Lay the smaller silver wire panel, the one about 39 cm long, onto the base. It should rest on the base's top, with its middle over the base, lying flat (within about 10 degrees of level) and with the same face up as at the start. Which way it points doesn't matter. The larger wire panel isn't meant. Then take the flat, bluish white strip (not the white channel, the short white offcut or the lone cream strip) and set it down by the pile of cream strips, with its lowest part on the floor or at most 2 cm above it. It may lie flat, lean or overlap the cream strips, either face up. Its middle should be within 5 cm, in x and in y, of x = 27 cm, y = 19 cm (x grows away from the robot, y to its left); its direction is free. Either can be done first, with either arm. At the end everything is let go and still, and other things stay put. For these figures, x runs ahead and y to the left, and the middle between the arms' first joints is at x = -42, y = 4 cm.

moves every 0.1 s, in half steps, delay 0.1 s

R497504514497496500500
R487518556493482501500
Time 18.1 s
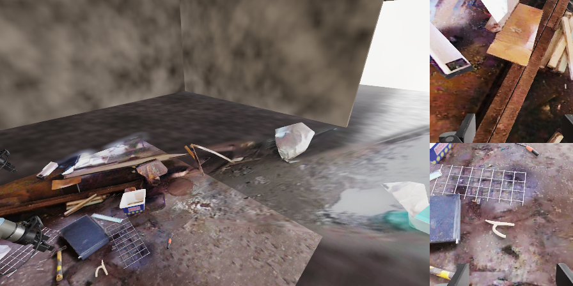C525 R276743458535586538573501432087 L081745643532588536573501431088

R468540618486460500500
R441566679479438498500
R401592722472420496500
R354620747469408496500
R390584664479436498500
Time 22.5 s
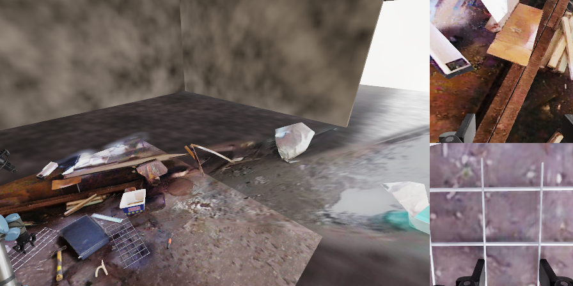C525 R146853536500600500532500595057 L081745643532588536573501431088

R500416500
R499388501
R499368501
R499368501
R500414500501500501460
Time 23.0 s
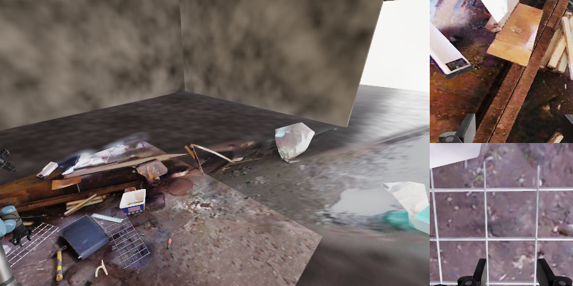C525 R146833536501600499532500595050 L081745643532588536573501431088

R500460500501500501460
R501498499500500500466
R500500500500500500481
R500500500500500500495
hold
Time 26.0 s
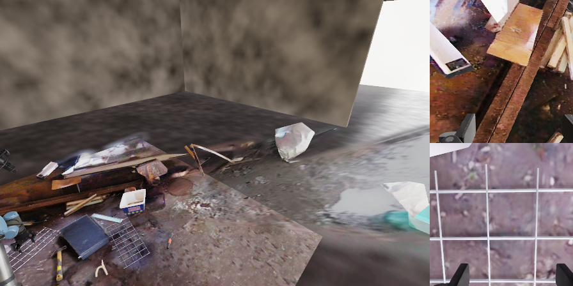C525 R146848535500600500532500595087 L081745643532588536573501431088

R500512500
R500512500
R500510500
R500510500
R500510500
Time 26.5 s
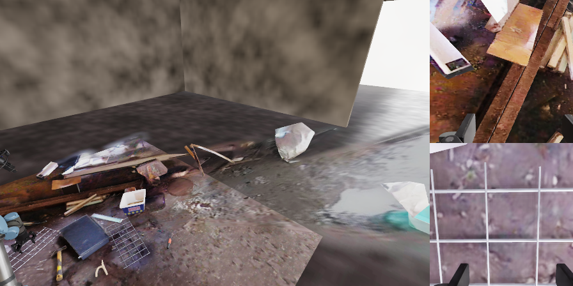C525 R145850536500600500532500595087 L081745643532588536573501431088

R500508500
R500508500
R501506499
R501508499
R500508500
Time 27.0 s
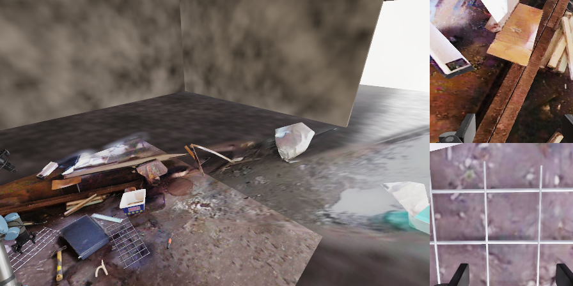C525 R146851535500600500532500595087 L081745643532588536573501431088

R500508500
R500508500
R500506500
R500506500
R500506500
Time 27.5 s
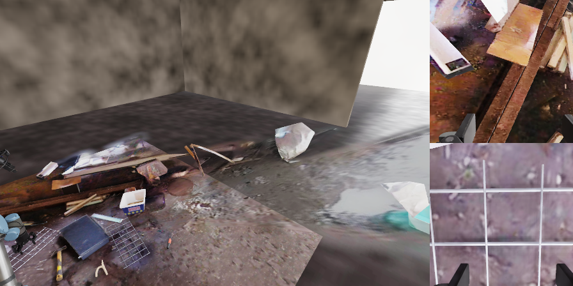C525 R146852535500600500532500595087 L081745643532588536573501431088

R500508500
R500506500
R501504499
R500502500
R500502500
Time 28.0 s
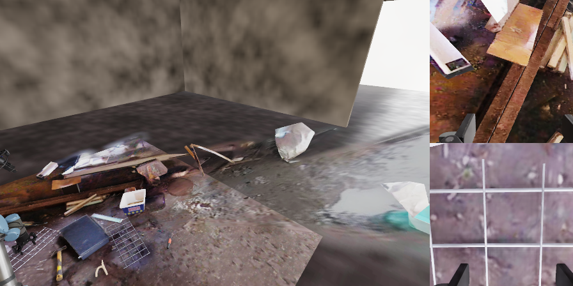C525 R146853535500600500532500595087 L081745643532588536573501431088

hold
hold
hold
R500500500500500500460
R500500500500500500460
R500500500500500500460
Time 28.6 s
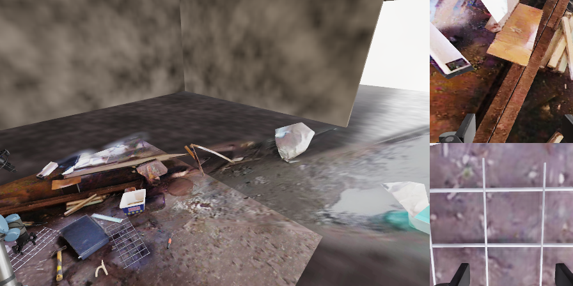C525 R146854535500600500532500595078 L081745643532588536573501431088

R500500500500500500460
R502500496499500499460
R502500496499500499460
R502500496499500499460
hold
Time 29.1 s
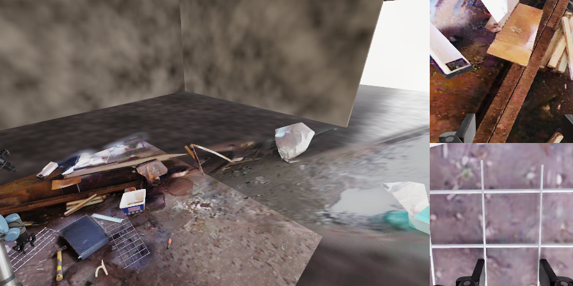C525 R146853536500600500532500595057 L081745643532588536573501431088

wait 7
R503498497
R503494497
R504488496
R506482497
R509470497
R513464496
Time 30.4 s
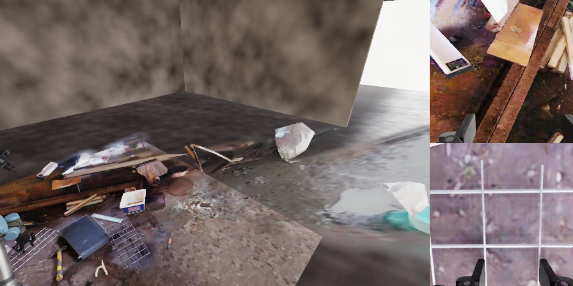C525 R146851535501600500532500595057 L081745643532588536573501431088

R513450496
R513442496
R513428496
R513422496
R511422498
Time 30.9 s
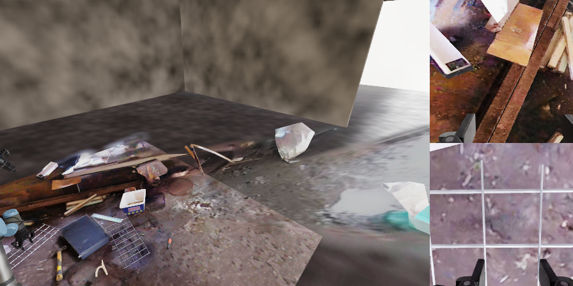C525 R149840534501600500532500595057 L081745643532588536573501431088

R511426498
R510438499
R508448500
R503470500
R501484501
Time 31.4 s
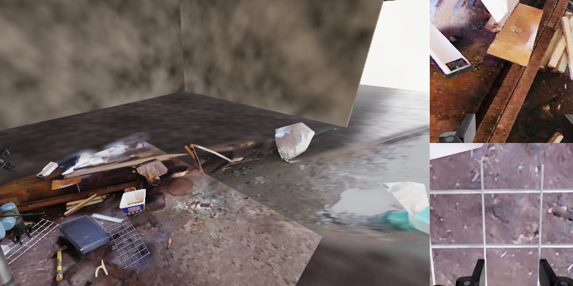C525 R151826533501600500532500595057 L081745643532588536573501431088

R500496500
hold
hold
hold
hold
hold
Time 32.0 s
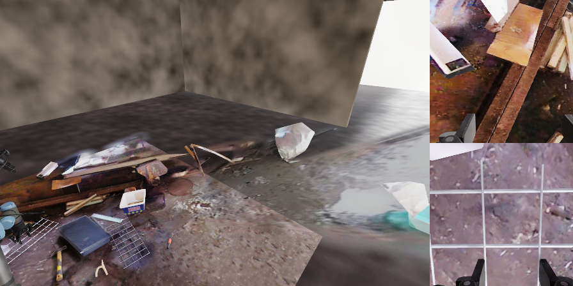C525 R151825534500600500532500595057 L081745643532588536573501431088

hold
hold
R506500503499504501490
R517502512499514501490
R537504525500528500490
R558508539500544500490
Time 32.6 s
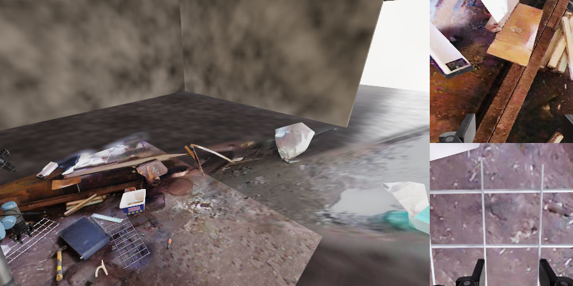C525 R153825535500600500537500593057 L081745643532588536573501431088

R581508548500556500490
R597510554500568500490
R611512557501576499490
R626516558500584500490
R638516557500588500490
